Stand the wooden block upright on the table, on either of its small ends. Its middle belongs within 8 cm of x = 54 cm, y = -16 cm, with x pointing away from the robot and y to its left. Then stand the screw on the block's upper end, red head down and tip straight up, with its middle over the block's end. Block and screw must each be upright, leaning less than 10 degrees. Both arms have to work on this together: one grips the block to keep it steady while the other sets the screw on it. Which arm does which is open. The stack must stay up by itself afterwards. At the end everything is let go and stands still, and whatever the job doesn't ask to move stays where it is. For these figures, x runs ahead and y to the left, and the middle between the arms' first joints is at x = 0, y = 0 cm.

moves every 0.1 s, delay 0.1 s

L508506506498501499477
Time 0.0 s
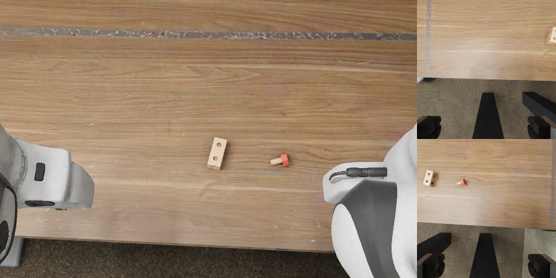C569 R565679295500600500600500501077e565592179 L440679292499600499600501498071e440592178

L515512512497501499477
L525519520495502499493
L533524526494502499508
L538527530493502499500
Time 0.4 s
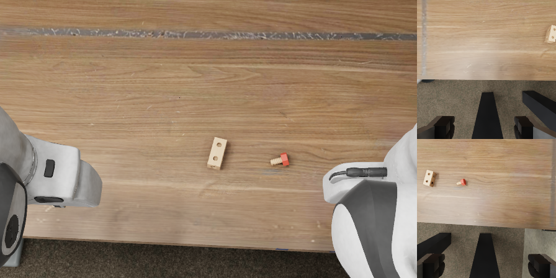C569 R565679295500600500600500501077e565592179 L444682295499600497600501495054e440591183

L529522525494500499500
L529522526494500499500
L530522528494500499500
L534523531494500499500
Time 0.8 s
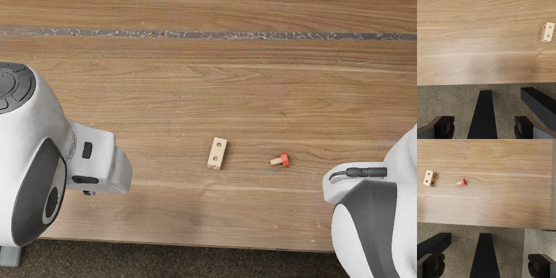C569 R565679295500600500600500501077e565592179 L454688302498600491600501492054e441587198

L528519525495499499500
L530520526495499499500
L531521527494499500500
L535523530494500500500
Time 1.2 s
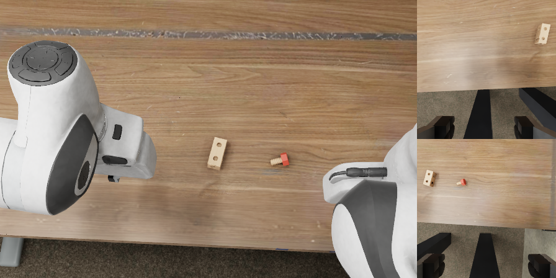C569 R565679295500600500600500501077e565592179 L461693309498599486599501490054e443586211

L529519524495500500500
L530521526495500500500
L530522527495500500500
L534524530494500500500
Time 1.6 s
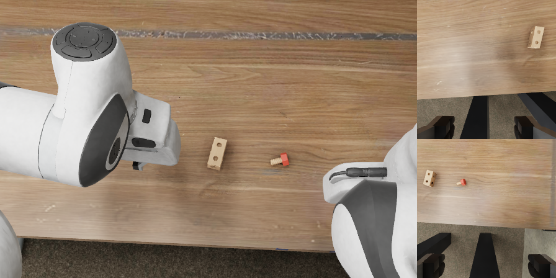C569 R565679295500600500600500501077e565592179 L468697314497598483599501488054e444587222

L527520524495499500500
L528521525494499501500
L529522526494500501500
L533523529493501502500
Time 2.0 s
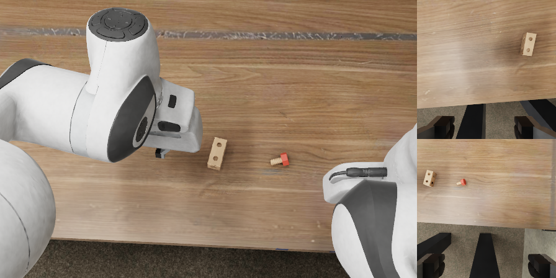C569 R565679295500600500600500501077e565592179 L478703322498598479599499486054e447590235

L525519522494500502500
L526521523493501503500
L526522525493501503500
L530524528493501503500
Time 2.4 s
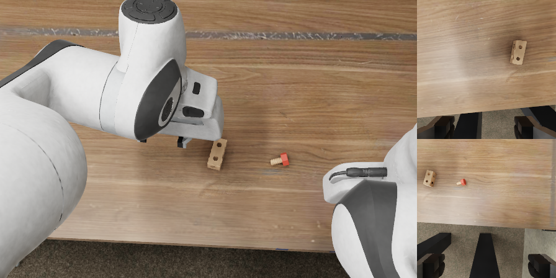C569 R565679295500600500600500501077e565592179 L486708328498597474599498485054e450595246

L523519523494501503500
L525522523494501504500
L526524524493502504500
L530526527492502504500
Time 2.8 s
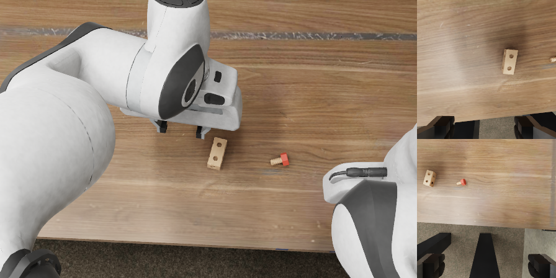C569 R565679295500600500600500501077e565592179 L493713333497596471599498483054e453600255

L523521522494501504500
L524525523493502504500
L525528523492502505500
L526529523492503505500
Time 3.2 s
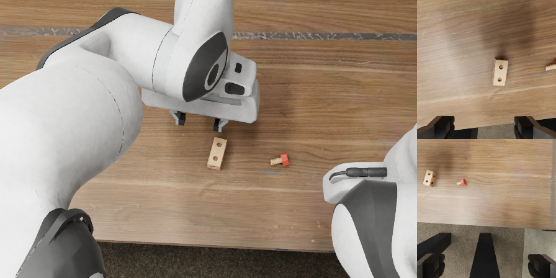C569 R565679295500600500600500501077e565592179 L501720340495593464598498480054e457609265

L523526521493502504500
L518527515493502504500
L513525511493502504500
L509523508493502505500
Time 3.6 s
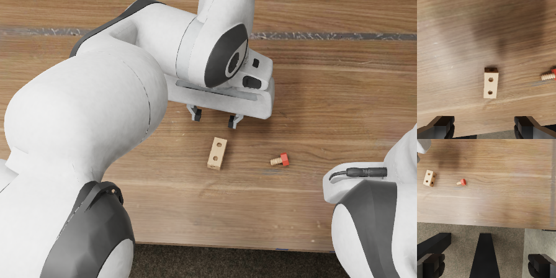C569 R565679295500600500600500501077e565592179 L506727343493591459597498478054e461618272

L508521506494502505500
L507518505495502504500
L505515504496502504500
L504513503496502504500
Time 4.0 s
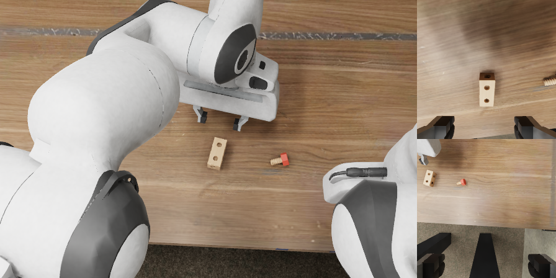C569 R565679295500600500600500501077e565592179 L508731343491589455597498476054e462623276

L503512503496502503500
L503512503496502503500
L503511503497502503500
L502509503497502503500
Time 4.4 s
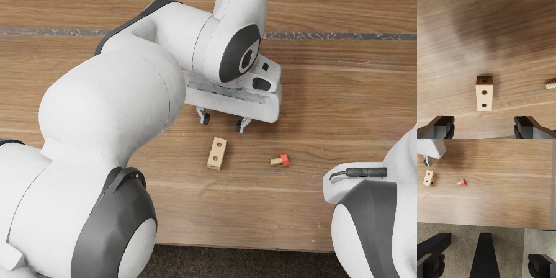C569 R565679295500600500600500501077e565592179 L509733344490587453597498476054e464627278

L501506502498501503500
L500504502499501503500
L499503501
L499502501
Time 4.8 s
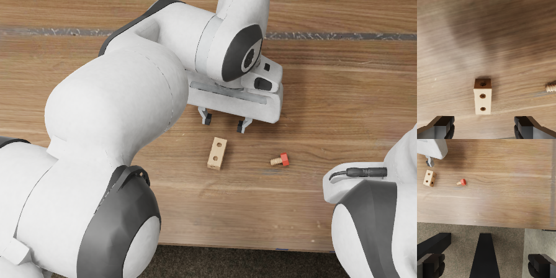C569 R565679295500600500600500501077e565592179 L510734344489587452597499475054e464629278

L499503500
L500503500
L500503500
hold
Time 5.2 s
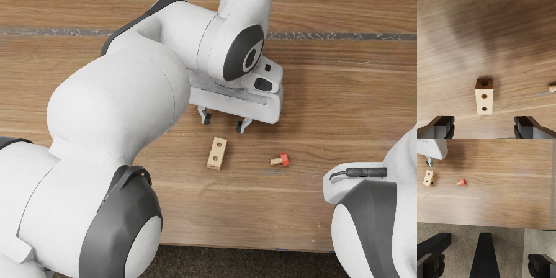C569 R565679295500600500600500501077e565592179 L510735344487586452597500474054e465629279

hold
hold
hold
hold
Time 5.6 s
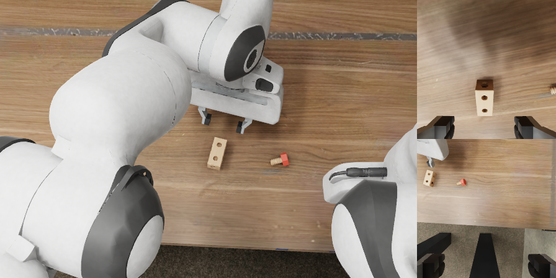C569 R565679295500600500600500501077e565592179 L510735344486586451597501475054e465630279

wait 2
L498512492
L496523487
L495531482
L496527485
L495525487
L496520489
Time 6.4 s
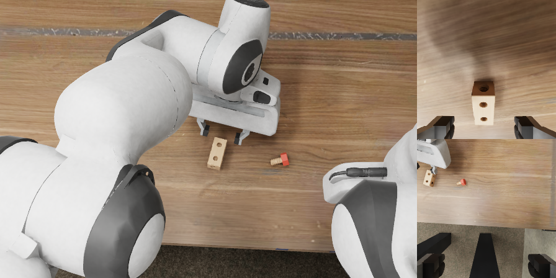C569 R565679295500600500600500501077e565592179 L509743340486585450597501474054e465631280

L496518490
L495516491
L495514492
L496513494
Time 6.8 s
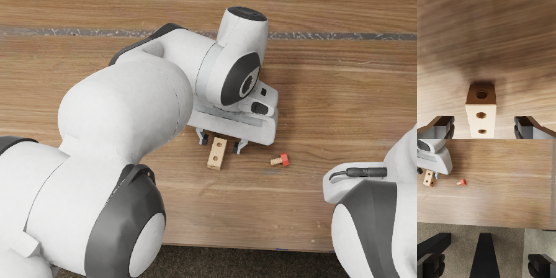C569 R565679295500600500600500501077e565592179 L508748337486585450597501474054e465632280

L496512495
L496512495
L495512495
L495510496
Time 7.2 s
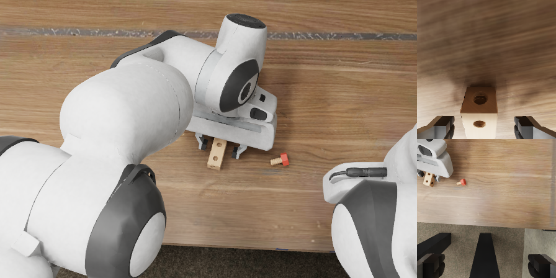C569 R565679295500600500600500501077e565592179 L508750336486585450597501474054e465632280

L496508497
L496505498
L496504499
L496504500
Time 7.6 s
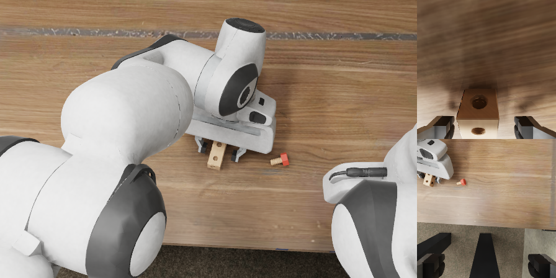C569 R565679295500600500600500501077e565592179 L508751335486586450597501474054e465632280

L496502499
L497500499
L498498499
L499496499
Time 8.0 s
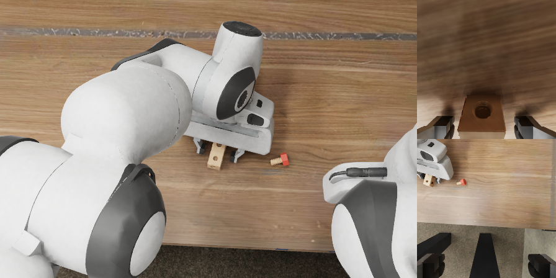C569 R565679295500600500600500501077e565592179 L507753335487586451597501475054e465632280

L499496499
L499496500
L500498500
hold
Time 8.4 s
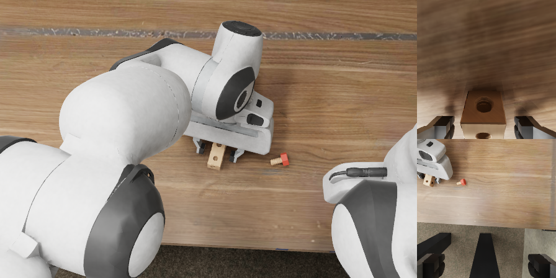C569 R565679295500600500600500501077e565592179 L507752335487587452597501475054e465631280

hold
hold
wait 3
R500500500500500500479 L501501500499500499465
R500500500500500500479 L501500500499500499465
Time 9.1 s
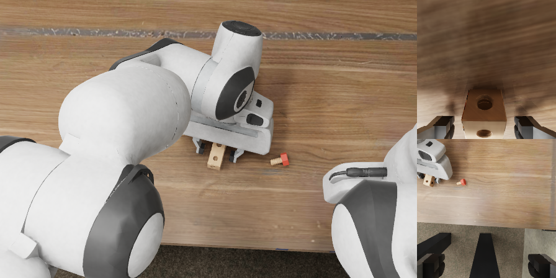C569 R565679295500600500600500501063e565592179 L507752335486587452597501475040e465631280

R500500500500500500494 L501500500499500499479
R500500500500500500510 L501501500499500499493
L501500500499500499493
L501500500499500499493
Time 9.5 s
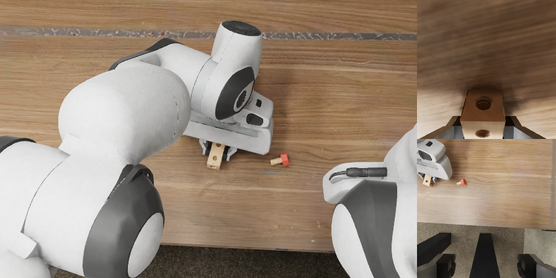C569 R565679295500600500600500501056e565592179 L507752335487587452597501475027e465631280

L501497500
L501493500
L501485501504505498490
L501477502508510497490
L500470503513515495490
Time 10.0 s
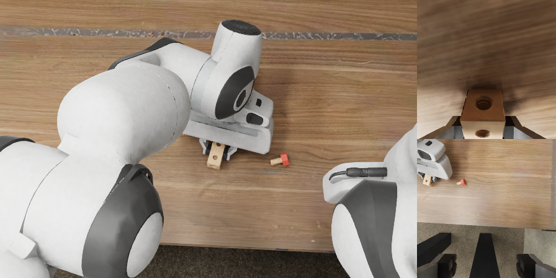C569 R565679295500600500600500501056e565592179 L507750336487588454596500472027e464629278

L498465502517518494490
L497464502518520493490
L496464502518520493490
L495467503518521492490
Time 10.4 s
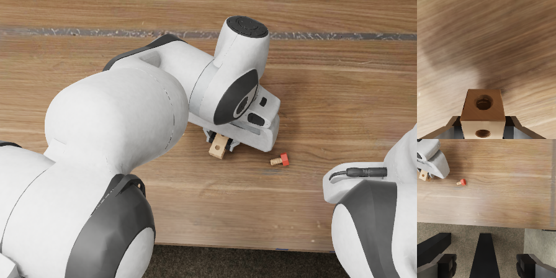C569 R565679295500600500600500501056e565592179 L509741340488596474589499454027e462619273

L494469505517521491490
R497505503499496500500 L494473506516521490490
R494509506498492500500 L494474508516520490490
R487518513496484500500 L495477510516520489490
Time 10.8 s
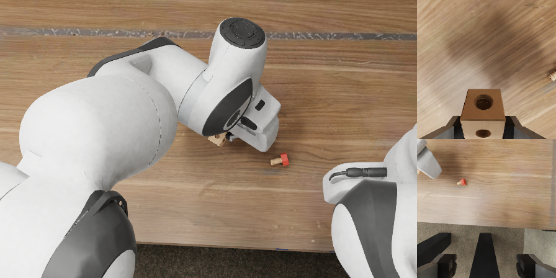C569 R565679295500600500600500504056e565591181 L509734343494599490579498439027e459613268

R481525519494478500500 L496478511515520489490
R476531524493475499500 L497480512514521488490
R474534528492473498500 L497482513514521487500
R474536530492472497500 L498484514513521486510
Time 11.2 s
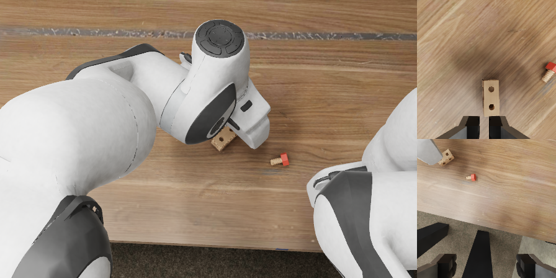C569 R558687300501600494596501529056e566588193 L509728349509599506563499423015e454609266

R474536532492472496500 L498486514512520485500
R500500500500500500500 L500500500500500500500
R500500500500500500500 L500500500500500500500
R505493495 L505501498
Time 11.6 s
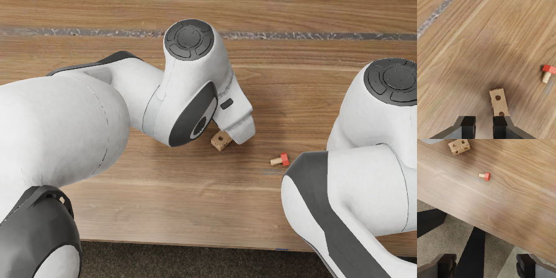C569 R554692304503599490592501538056e566586203 L508727351515598510557499418016e450609267

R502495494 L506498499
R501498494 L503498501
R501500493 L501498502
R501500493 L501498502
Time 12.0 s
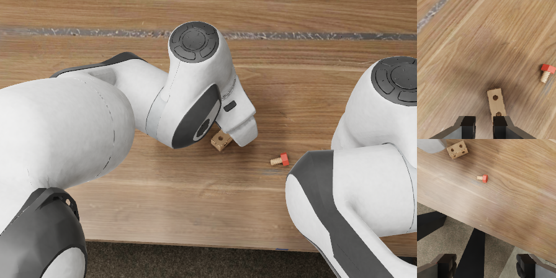C569 R554691304503600491593501538056e566586201 L509727351515598510557499418016e451609267

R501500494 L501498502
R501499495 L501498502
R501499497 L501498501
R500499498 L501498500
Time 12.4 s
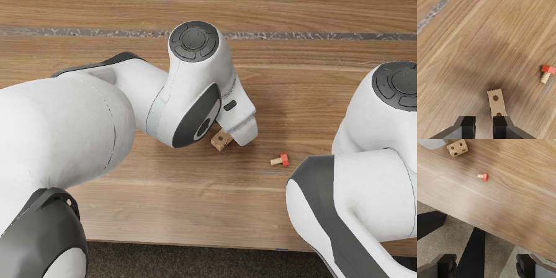C569 R555691303503600492592501538056e566586200 L509727351515598510557499418016e451609267

hold
hold
hold
hold
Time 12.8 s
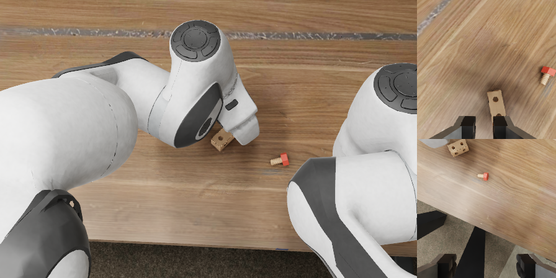C569 R554691302503600492592501538056e566586200 L509726351515598510557500418016e452609266

hold
hold
L501502500498499503540
L503503501496498507540
L509502504492496512525
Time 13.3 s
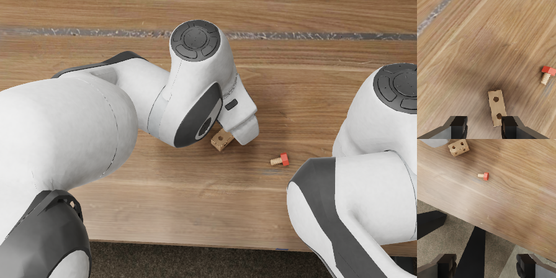C569 R554691302503600491592501538056e566586200 L509727351512599508557499418054e454609266

L516500508489494516500
L521499513487493519500
L523501518486492521500
L521507521486492522500
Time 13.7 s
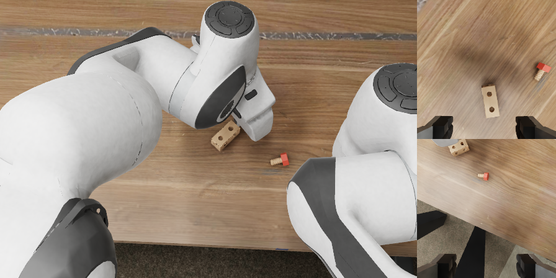C569 R554691302503600491592501538056e566586200 L514723350498600495561497420057e459612267

L519512523486492522500
L513520521486491522500
L509526519486491522500
L503530516489492518500
